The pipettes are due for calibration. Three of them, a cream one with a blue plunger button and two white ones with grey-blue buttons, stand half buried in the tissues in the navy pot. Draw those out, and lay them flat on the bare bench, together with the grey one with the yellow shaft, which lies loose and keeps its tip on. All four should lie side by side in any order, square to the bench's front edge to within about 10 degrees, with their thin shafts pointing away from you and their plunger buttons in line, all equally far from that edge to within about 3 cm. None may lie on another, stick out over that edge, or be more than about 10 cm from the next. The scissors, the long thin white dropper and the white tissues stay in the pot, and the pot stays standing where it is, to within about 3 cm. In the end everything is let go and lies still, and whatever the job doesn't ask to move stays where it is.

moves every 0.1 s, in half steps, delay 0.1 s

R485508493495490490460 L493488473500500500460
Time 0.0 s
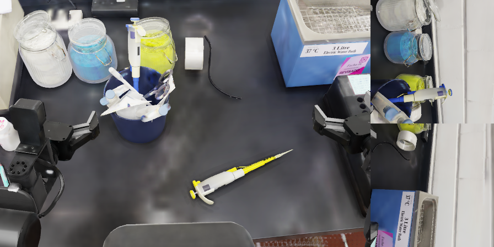C559 R573666367472523593596498529107e573699253 L439675366515529594599498485107e427703251

R472516487492480481460 L485478447500500500460
R475516489492482483460 L485478449500500500460
R471518487492480481479 L496482458501504506460
R462522482490474477493 L508478459501510512466e448490485
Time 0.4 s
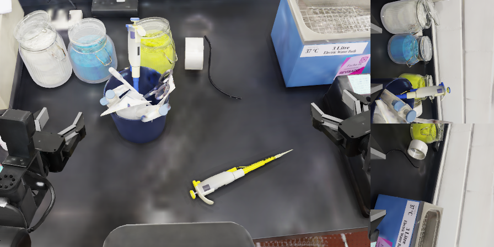C559 R569669365465531588591490540065e580696252 L438671357516529594599498484061e426703248

R458524480487472473500 L521482472502516520477e425484496
R458524480487472471500 L519486488502518524491
R458524480487472471500 L533490493502520524500
R460526480487472473500 L535488492502520524500
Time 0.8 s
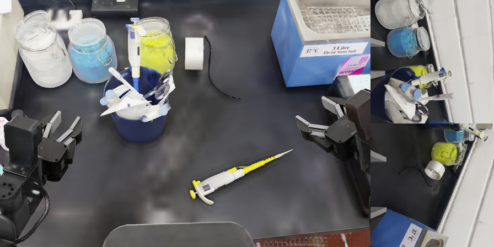C559 R561674361456546577579478558062e593689251 L442668353523531592596511473034e414700249

R460524480487472473500 L537488492502522522500
R458522482489472473500 L538486494502522522500
R460522482489472473500 L536488494502520524500e437462549
R460524482487470473500e552434541 L538486494502522524500e437456553
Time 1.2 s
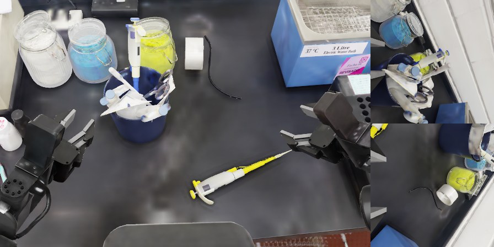C559 R553679357452561564561470574062e604679256 L449666351531534589588526459034e404695255

R460522482487470471500e547430549 L530486497502520524500
R462520484489472471500 L532486497502520522500
R460522482489472473500 L536486496500520522500
R462522484487472473500 L534488497500520524500e450436565
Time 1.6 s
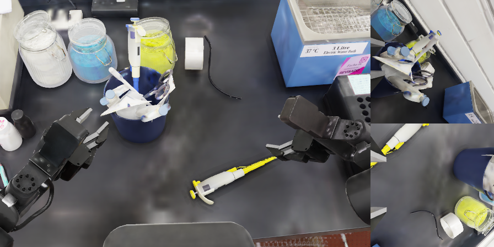C559 R545683353454575547538468587062e612667265 L457664349538539584575539447034e394686266

R462520484487472471500 L528486501502520524500
R462518486489472471500 L530488501502520524500
R460518486489472473500 L536494500502520522500
R460518486489472473500 L535498504500520522500
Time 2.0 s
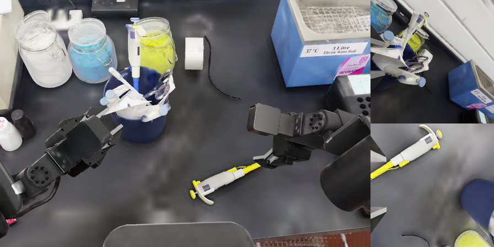C559 R537688349462587531513472595062e613657279 L464662349543545578560551438034e386673277

R460518484489470473500 L539504504500522522500e470420545
R460518484489470473500 L539504506502522522500e472414543
R460520486489472473500 L535510506500520524500
R458520486489472473500 L537512508500520524500
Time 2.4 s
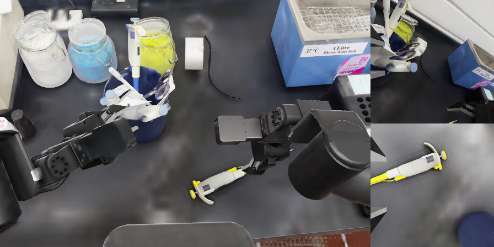C559 R529692346474595516489480597062e608651292 L471663349547552571541559430034e381660286

R475510493494482484500 L525506505501512514500e495446527
R479508494495484486500 L508502501500504504500e486460505
R479512490492484483500 L496500502
R473512491494482483500
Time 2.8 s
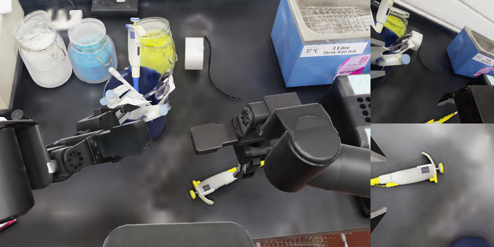C559 R524695343485599508474489596062e601647301 L475664350548555568531562428034e380651291

R485506495497490490500
R490506497497492492500e486474520 Le488472497
R489506495497490492500e484470522 Le485464495
R488504497497490492500 L494498505
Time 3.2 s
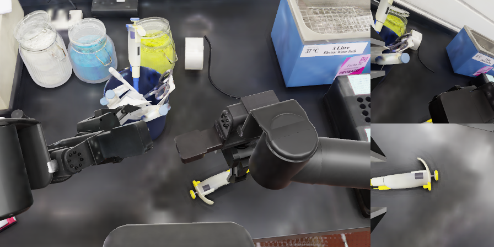C559 R520697342492600503465494594062e596644306 L476664350548555568531562428034e379649291

R488504497497492492500
R489506495497492492500
R490506497497492492500
R492504497497492492500e482472518 Le487470495
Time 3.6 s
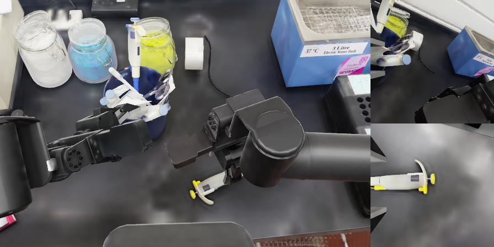C559 R518698341498600501459498591062e593641309 L475664350548556568531562428034e379647291

R494502499500496496500e489474511 Le490472497
R498496504
hold
hold
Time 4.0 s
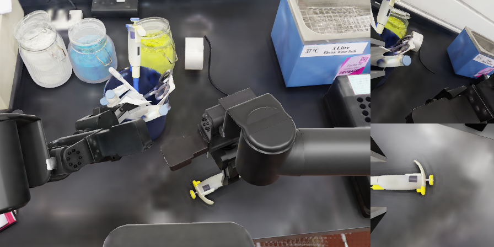C559 R517699341500600501457499590062e591638311 L475664351548555568531562428034e377644290

hold
hold
hold
hold
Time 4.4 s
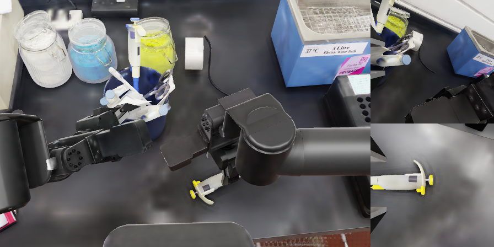C559 R517699341500600501457500590062e591638311 L475664350548556568531562428034e377644290

hold
hold
R499528494 L516514516
R499552488498498500500 L529528529
R501546486 L526526519
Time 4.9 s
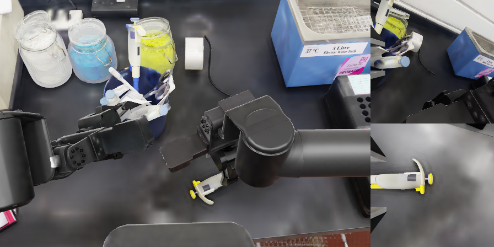C559 R517702340500600501457499590062e591639311 L477665353548555569532562428034e379644292

R499536494 L520524516
R498534500 L520520522e512498515
R500538498 L520524520e512496515
R500530498 L514516519
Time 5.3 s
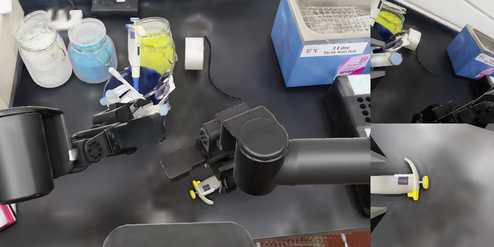C559 R517709339500600500457500590062e591643311 L481670357548555568532562428034e382646295

R500518498 L509510509
R500514500 L509508507
R500514500 L511508507
R500516498 L511508507
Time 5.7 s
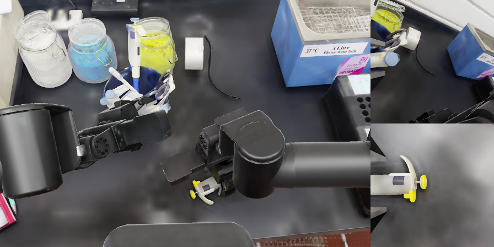C559 R517713339500600500457500590062e590645310 L482672360548555568531562428034e383646297

R500516500 L509508507
R500514500 L509508509
R500514500 L509508507
R500510500 L506506503
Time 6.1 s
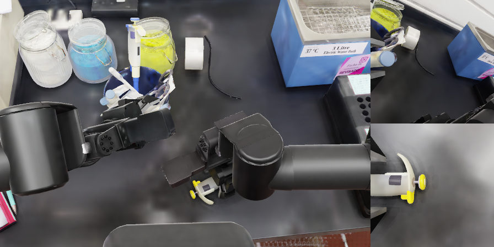C559 R517716339500600500457500590062e590646310 L484674362548555568531562428034e385647298

R500506500 L504502502
R500502500500500500460 L504500500500502500466
R500502500500500500460 L504500500500502500466
R500502500500500500460 L502500500500500500478
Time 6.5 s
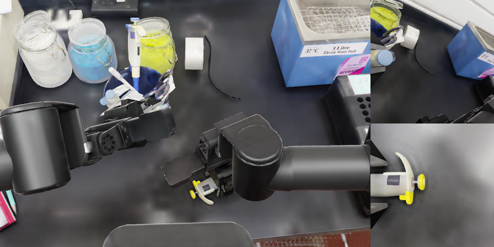C559 R517717339500600500457500590042e590647310 L484674362548555568531562428020e385647298

R500502500500500500468 L502502498500500500482
R500500500500500500473 L502502498500500500482
R500500500500500500473 L502502500500500500482
R500500500500500500473
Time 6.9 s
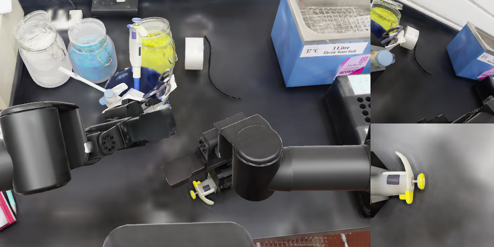C559 R517717339500600500457500590029e590647310 L484674362548555568531562428018e385647298

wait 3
R500500500
hold
R500500500
R502470500500494500490 L503488494498500500490
R506442499500488500490 L509474489496500498490
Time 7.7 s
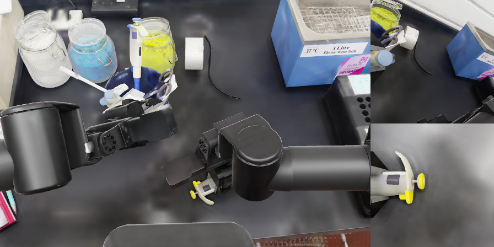C559 R517716339500600499456501590029e591646310 L485674362548556568531562428018e386647299

R507432505502488500490 L511468491
R513458507502480500490 L517448488502500496490
R521480504502470502490 L522432482502500496490
R520492502500478500490 L523436488e519470526
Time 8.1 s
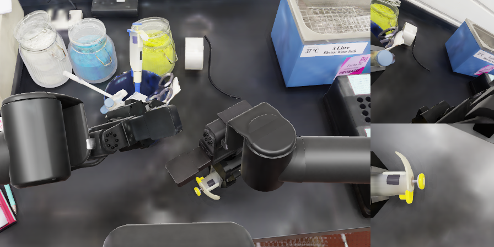C559 R519707339500600499444501583029e594641309 L487669358548558565531558425018e389646302

R519496504500480500490 L521436490502500496490e519460526
R518496502500474500490 L521432486500498496490
R522496504502476500490 L525424485501498494490
R521496504502476500490 L523424486499500492490e514440519
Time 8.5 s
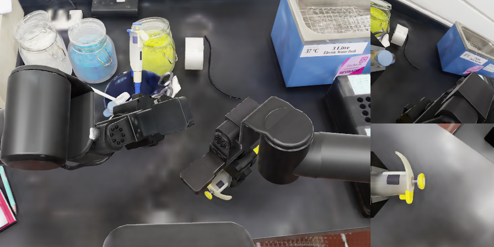C559 R522707339500600499430501571029e599639305 L492658353550558564533556424018e394640308

R521498506500474500490 L519422488497500490490e501422510
R521498506500476500490 L512422495497496492490
R521498506502476500490 L506422499493496491490
R521496504502474500490 L504418502490498485490
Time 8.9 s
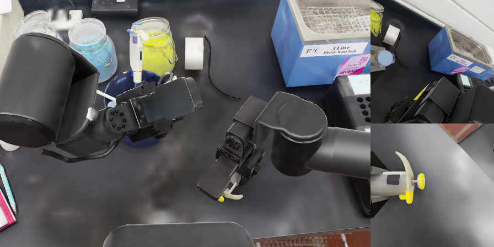C559 R526707339500600499418501557029e602637303 L496645349553559561535550421018e396629311

R519496504500476500490 L501418506490498483490e482442484
R521496506500476500490 L495420511486498481490e478444480
R523498506502472500490 L486418518484496482490
R521498506502476500490 L486428518486496481490
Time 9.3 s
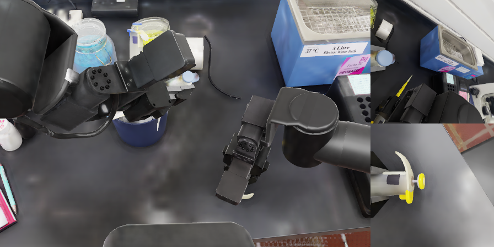C559 R530707339500600500407500537029e604635301 L496629350561559553541534415018e394620309

R517496504500478500490 L486434518488498481490
R517496504500480500490 L486444516486498483490
R515498507502482500490 L486448518488496485490e486474483
R513498505502486500490 L487458513491498489490e486474483
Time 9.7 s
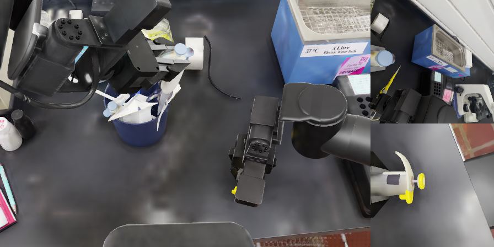C559 R533707340500600499403501524029e605634300 L495620352567558547544521413018e393617307

R508496503500492500490 L489472511497498492490
R512496503500484502490 L495486507
R516496502500476502490 L496492504
R519498506502478500490 L498494502
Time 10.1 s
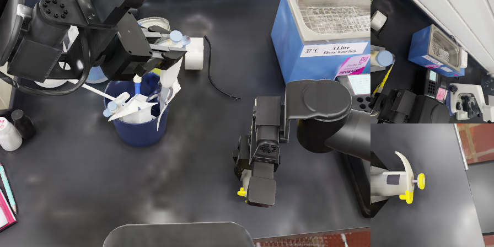C559 R535707340500600499401500512029e606634300 L494617353569557545545516412018e391614306

R511498505502488500490 L498492502e493484489
R510498503500488500490 L498494502e493482489
R512496503500484500490 L496498502
R515496505502482500490
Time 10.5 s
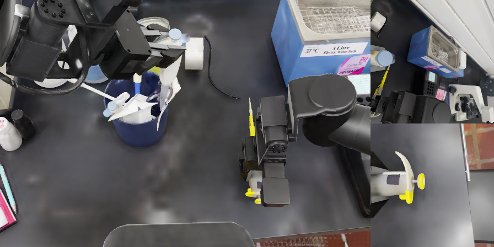C559 R538707340500600500400500498029e606633300 L493616353569556546545517412018e390613304

R511496505502480500490
R506498503500490500490
R502496504e500508500
R500496500
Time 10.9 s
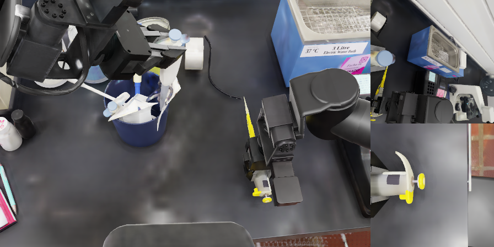C559 R540707340500600500401500490029e605633300 L493616353569556546545517412018e390613304

R498498500
hold
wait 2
R494514501 L510522483504508504490
R488530499 L521544466509516505490
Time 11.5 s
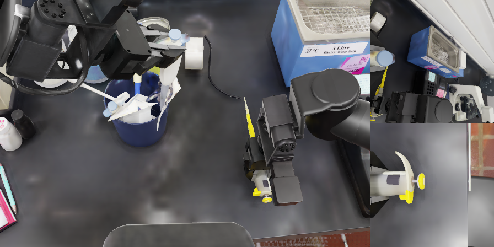C559 R539707341500600500400500490029e605634300 L494617352569555546544519412018e390614304

R484542498 L528558455509522505490
R490532497 L517540470504514504490
R496524496 L517542472506514503490
R498522498 L521550470510518503490
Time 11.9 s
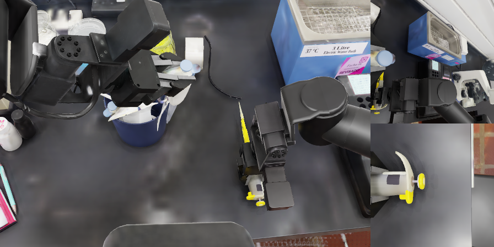C559 R537713340500600500400500490029e604636301 L498625346572555541533524409018e389619304

R496526498 L524566459511522505490
R498518498 L513542474506514503490
R500508498 L510544479508514503490
L512556481515520505490
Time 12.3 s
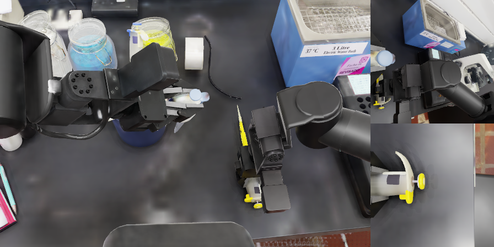C559 R537716340500600500400500490029e603638302 L501634341576554536521532408018e387625303

L513566472513520507490
R500502500500500500523 L508570479515518507490
R500502500500500500523 L507574485521520508490
R500502500500500500520 L503564488513516507490e488540483
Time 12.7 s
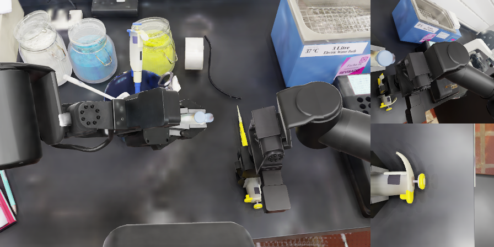C559 R537716340500600500400500490037e603638302 L503645338578552533507546411018e384632301

R500502500500500500506 L501564490515516509490e488538481
L498568496523518510490
L499558490513512509490
R498470500500502502500 L499548490509508507490
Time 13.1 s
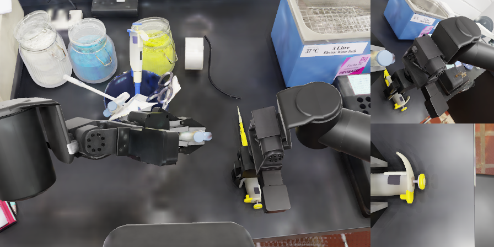C559 R537716340500600500400500490049e603637302 L503659336579553531493558419018e381639296

R496440502498504502500 L500540496517510508490
R495422509500504502500 L497552492517512510490
R497448508 L497536494509508507490
R488466517495516507500 L497544492513508509490
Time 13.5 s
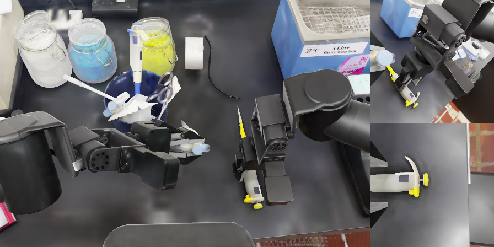C559 R536706341499600499400499492049e604634302 L503665336578553532485566427018e380641294

R478468524485528514500 L497554494528512513490
R475462535486534516500e491506509 L496570482528514517490
R475462535485534514500e491508509 L496568482528514519490
R473466531485534514500 L496564482528512519490
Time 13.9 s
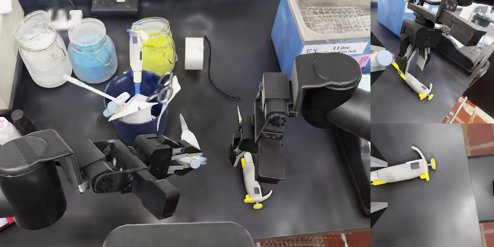C559 R531699346488599489402489516049e602634303 L503676335575554538471579446018e379642293

R473466533485534514500 L496562482528512519490
R473466531485534514500 L498562480528512521490
R473464531485534514500 L496560482529510523490e511522507
R473464531486532516500 L496558482529510523490e513524509
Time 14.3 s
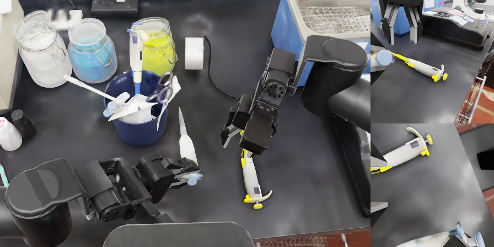C559 R525692352474595482410484541049e600634305 L501687333570555545455583468018e380645294

R473464533486532516500 L498560480526510521490
R473464533483534514500 L496562482524510522490
R473466531483534514500 L494560484527508523490
R477470527487528513500 L495556488522506520490
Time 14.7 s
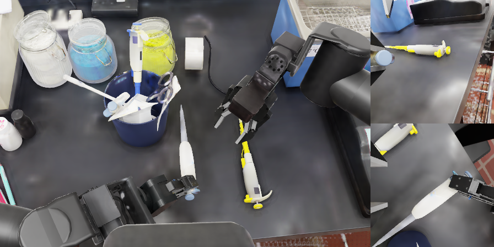C559 R521687357462590479423482561049e599634306 L501697330565556551442580486018e383648296

R482474522491522511500 L499552488511506513490
R486480518493518509500 L497544492509504509490
R487484513495514507500 L498532496509502507490
R489484511494512505500 L500526496
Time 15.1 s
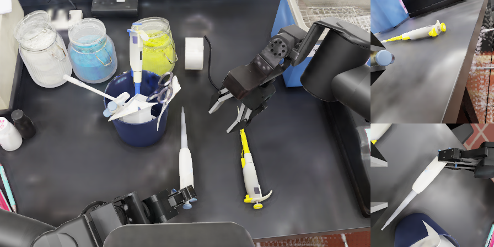C559 R517682361452586480435481574049e598634307 L500705329562556555434575498018e386651298

R489486511494512505500 L502520498
R489486511497510506500e498510500 L502516498
R491486509497508506500e498510500 L502514498
R491488507496508504500 L502512500
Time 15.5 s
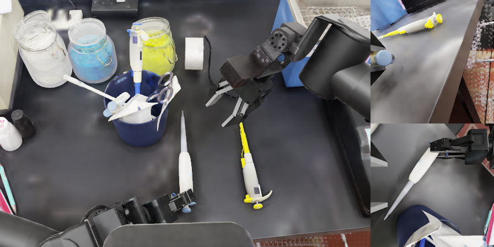C559 R515680363448583481442482579049e598634307 L500709329561556556433574498018e387653298

R491488509496510504500 L502512500
R493488507496508504500 L500512500
R496492502 L502508500
R498496500 L502502500
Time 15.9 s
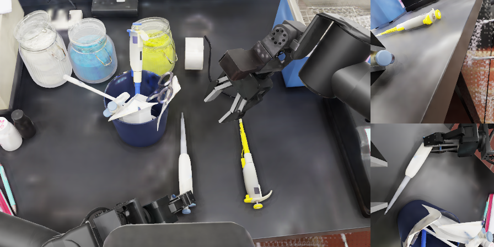C559 R514679365445581482447483583049e598634307 L500711329561556556433574498018e388654298

R498496500
R498496502
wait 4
R493492507494512503500 L500498500500500500514
R484484516489522507500 L500494500500500500512
R480480518487526507500 L500490500500500500523
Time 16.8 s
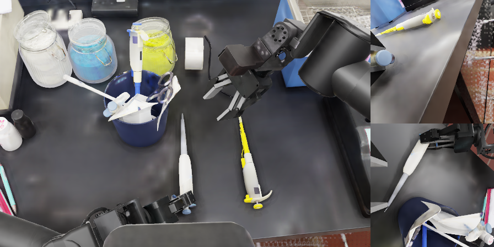C559 R513677366442580482453485587049e597634307 L500711329561556555434575498023e388654298

R482482518487526507500 L500486502500500500515
R482482518487526507500 L479484494500500502509
R480482516487526507500 L459482488
R481484514489522507500 L452466485498498500492
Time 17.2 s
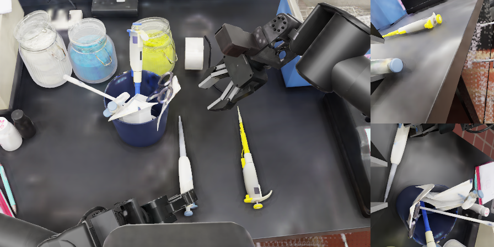C559 R509674370435574487471492595049e596634308 L498708328562556555434575498041e385652296

R483484514491520507500 L456448486498498500492
R487488511490516505500 L465448488500500500494
R485488512488518505500 L466460505493492487500
R484486518489524507500 L466468520483484476500
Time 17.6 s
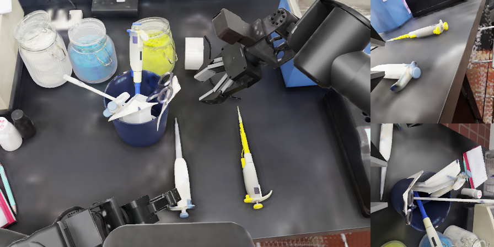C559 R506671372430570491485498599049e595634309 L490700325562556555435576496034e376645287

R482484520487526509500 L463468530483482472500
R482486518487526509500e489514507 L467468528483482470500
R480486520487526507500 L465472528481482472500
R478486518485526508500 L466472526483482472500
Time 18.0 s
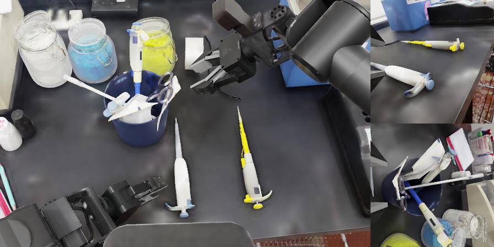C559 R502667377424566499504507600049e593635310 L484694329567550555454586477034e369641276

R478486518485526510500 L465470528483480472500
R482488520487526509500 L464474524481480472500
R482490520487526507500 L464472522483482472500
R478490520487526507500 L464472520483482470500
